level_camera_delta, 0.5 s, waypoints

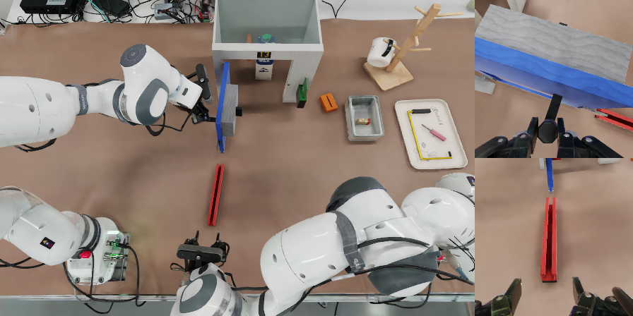R -104 959 88, 7 67 74, 99 1 -10, 61. L -116 832 470, 36 93 9, 24 0 -97, 23. Camera 1043, -1 94 35, 100 1 0

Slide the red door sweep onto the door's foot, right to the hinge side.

R495525486523502496501 L500500500500500500477
